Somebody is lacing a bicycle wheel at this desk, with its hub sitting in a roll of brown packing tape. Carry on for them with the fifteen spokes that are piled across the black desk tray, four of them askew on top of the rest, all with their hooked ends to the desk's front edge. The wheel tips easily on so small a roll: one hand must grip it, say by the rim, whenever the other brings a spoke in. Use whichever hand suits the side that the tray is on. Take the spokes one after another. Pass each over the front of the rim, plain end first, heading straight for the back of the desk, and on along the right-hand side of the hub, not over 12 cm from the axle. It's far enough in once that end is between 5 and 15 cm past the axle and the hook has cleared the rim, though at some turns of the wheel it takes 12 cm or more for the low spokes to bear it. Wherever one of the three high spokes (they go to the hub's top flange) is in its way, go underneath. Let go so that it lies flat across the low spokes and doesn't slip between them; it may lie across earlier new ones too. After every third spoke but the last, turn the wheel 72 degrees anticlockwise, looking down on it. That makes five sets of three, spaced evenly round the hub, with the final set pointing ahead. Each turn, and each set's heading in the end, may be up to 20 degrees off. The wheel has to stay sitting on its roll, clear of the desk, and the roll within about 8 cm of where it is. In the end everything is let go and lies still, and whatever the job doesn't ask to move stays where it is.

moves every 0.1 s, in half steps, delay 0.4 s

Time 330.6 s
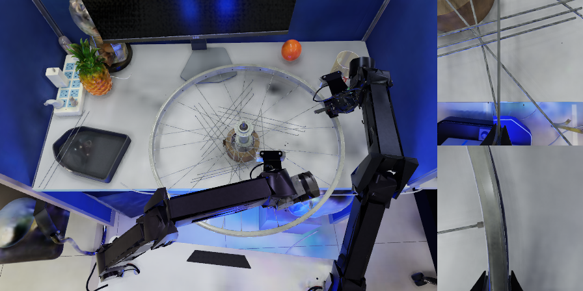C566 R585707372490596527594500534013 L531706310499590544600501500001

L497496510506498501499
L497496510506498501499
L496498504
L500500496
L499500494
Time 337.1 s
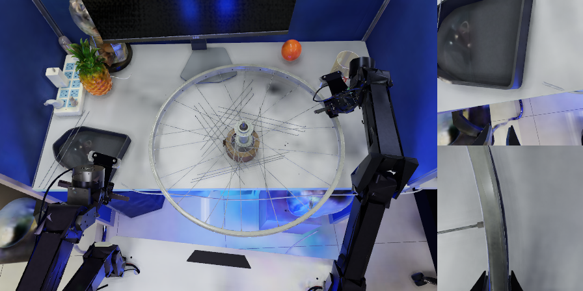C566 R585707372490596527594500534013 L411693306473579555590542484011

L433508511505512508500
L459504514507514505500
L459504514507514507500
L445510512507512507500
L431514511507510509500
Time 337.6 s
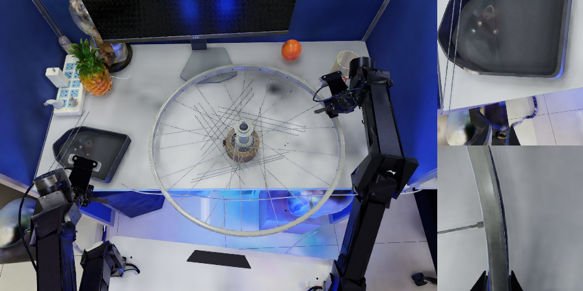C566 R585707372490596527594500534013 L396695306470577556587546483011

L457506512507510507500
L459508514507512509500
L449516513507512509500
L443520510507510509500
L455510513509510509500
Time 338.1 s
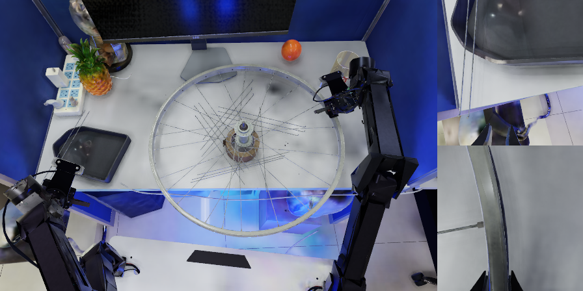C566 R585707372490596527594500534013 L383699306469576557585549480011

L467512513509510507500
L475514513507508505500
L479512510507506505500
L483508510507506505500
L487506509506506503500
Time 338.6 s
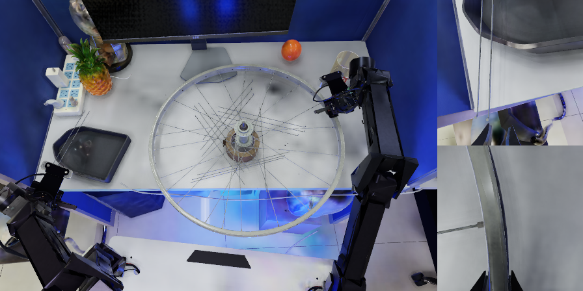C566 R585707372490596527594500534013 L371704306468574559581554477011

L489504509506506503500
L489504507506506503500
L491504507506506503500
L491504509506506501500
L495502509506506501500
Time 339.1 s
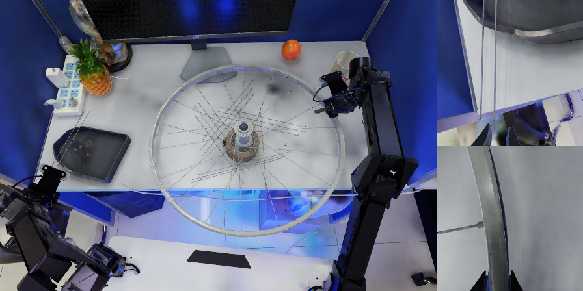C566 R585707372490596527594500534013 L367708306467573560580556476011

L497496508506504501500
L501494510506504501500
L503496508504504502500
L503496508504504502500
L503496508504504502500
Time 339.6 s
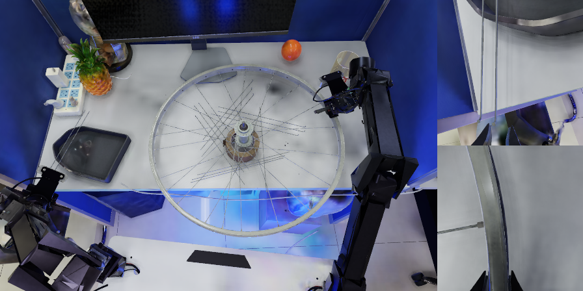C566 R585707372490596527594500534013 L364710306467572561579557476011

L503496506
L502498504
hold
hold
hold
